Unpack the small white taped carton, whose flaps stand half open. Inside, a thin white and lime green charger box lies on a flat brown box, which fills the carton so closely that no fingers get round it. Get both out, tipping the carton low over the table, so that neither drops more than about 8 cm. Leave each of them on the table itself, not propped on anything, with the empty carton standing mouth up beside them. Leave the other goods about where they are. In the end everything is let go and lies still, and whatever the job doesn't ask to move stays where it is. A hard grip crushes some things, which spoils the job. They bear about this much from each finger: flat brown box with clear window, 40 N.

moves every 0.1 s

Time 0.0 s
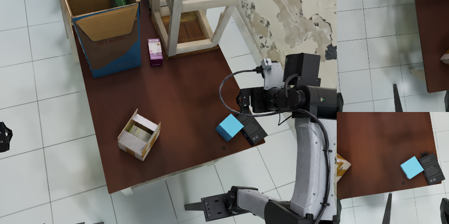C567 R578659326490588546599502517098 L399660292491589544598499521098

R488508496501503501495 L510508503501503499500
R477516491502505502495 L519517507501505497500
R470520488503507503500 L525520509502506497500
R471515489506511503500 L528516511505507497492
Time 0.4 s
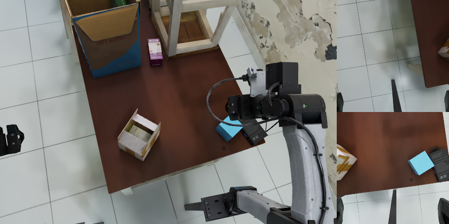C567 R571666322488590542598505518094 L403667293495592540599498517098

R473513493509514503500 L529512512508506497492
R475514495509515503500 L527511512509506496495
R476516496508516503492 L528512513509506495495
R476516497509517504492 L528513515509506495495
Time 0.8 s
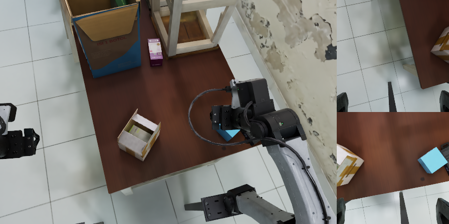C567 R559674317489588546599506512088 L412675295502591542599494508087

R477515498509516504495 L528513515508506495500
R477516497509517504495 L529513515508506494495
R477515498510518504495 L529513516508507494495
R478515498510517505500 L528512514508506494500
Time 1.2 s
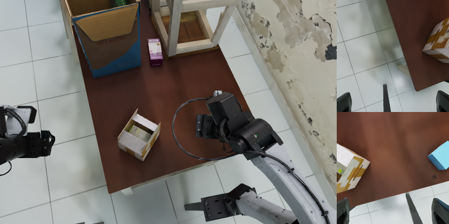C567 R549683313491587549600508504081 L421684298508590543600490501082

R478516498510517505495 L529513515509507494500
R477516499510518505500 L530514515509507494500
R477516499509517505500 L528512515509507494500
R476520499509517505500 L529512516509507493492
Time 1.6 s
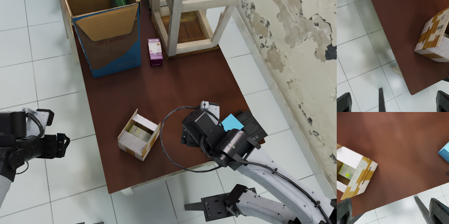C567 R539690309493585553599511496077 L429692300515589544599487493080

R476524498508517504500 L529513517509507493492
R477522498508516504500 L529514516508507493495
R477522499509516505492 L529516516507507493495
R476523498509517505492 L530518517506507493495
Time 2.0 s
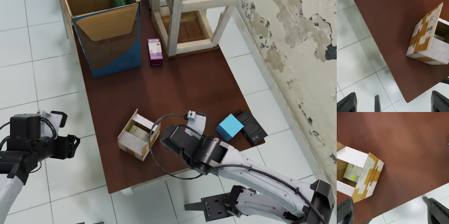C567 R530699305496583556598514486071 L436699302522586546597483485071

R477523498509515505495 L529520516505507493500
R476524497509515504495 L530521516505508493495
R477525497509515505495 L529521516506508492500
R478523497509514504500 L529519516506507492500
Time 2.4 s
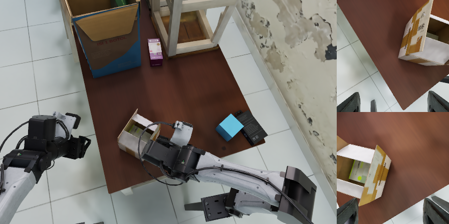C567 R520708302499581559596517478065 L443709305529584545595480477065

R478524496509514504495 L530520516506508492500
R477524496509514504500 L531520517506508492500
R476521497509514505500 L530519516506508492500
R473518498509513506500 L530520515506508492492
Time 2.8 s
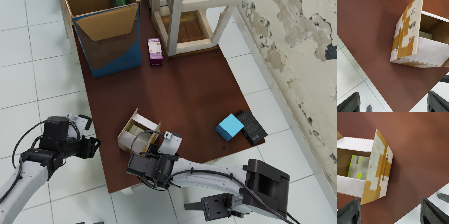C567 R513719298504580560593519469060 L451718307536582544592476470063

R472516498510513507500 L530518515507508492492
R474516498510512506500 L529517515506508492495
R483510500509509504500 L523509512506506493500
R487507501508508503492 L520506511505505494495
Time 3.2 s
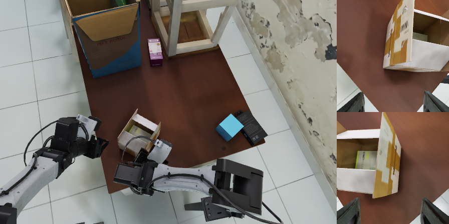C567 R505726295505578563589524462060 L456725309541580543590473464057

R489504502508507502492 L519505509505505494500
R488505501507506501495 L518508508504505495500
R491506501507506500500 L517509505502505495500
R494504501507505500500 L515506504502504495500
